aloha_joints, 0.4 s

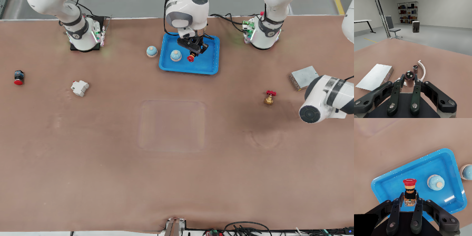R joints 50 36 30 -102 -22 133 120, 137 114 83, -4 2 -100, -48 -88 0, 36. L joints 31 28 -29 -118 59 96 -152, 451 749 117, -42 71 -57, 86 50 -1, 29. Camera 864 33 1039, -34 -1 -94, 0 100 -2
[0.537, 0.491, -0.506, -2.051, 1.033, 1.681, -2.654, 0.35, 0.866, 0.620, 0.523, -1.786, -0.379, 2.321, 2.092, 0.42]

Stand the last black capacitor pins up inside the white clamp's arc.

[0.515, 0.476, -0.481, -2.059, 1.021, 1.693, -2.647, 0.00, 0.928, 0.653, 0.490, -1.706, -0.415, 2.266, 2.142, 0.00]
